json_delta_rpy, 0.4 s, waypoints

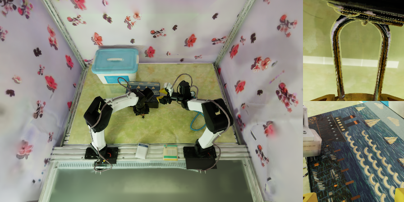R 356 -62 131, 33 90 -29, 92 -37 -8, 55. L 254 53 45, 3 -7 -100, 12 -99 8, 29. Camera -165 -3 950, 50 -1 -87, -1 -100 0

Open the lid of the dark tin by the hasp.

{"right": {"position": {"x": 3.6, "y": 5.3, "z": -15.4}, "rotation": {"roll": -3.6, "pitch": -1.2, "yaw": 15.6}, "grip": 0.60}, "left": {"position": {"x": 11.7, "y": 0.9, "z": -4.4}, "rotation": {"roll": 2.4, "pitch": -2.5, "yaw": 0.4}, "grip": 0.18}}
